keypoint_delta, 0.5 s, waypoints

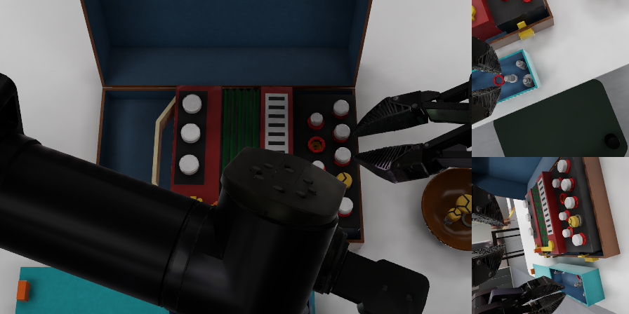R 123 673 273, -86 51 1, -11 -16 -98, 26. L 34 784 142, 2 100 0, -38 1 -92, 18. Camera 861, -1 93 36, 100 1 0

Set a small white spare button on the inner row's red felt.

R527515479471434498477442506 L503504503485500514503500490
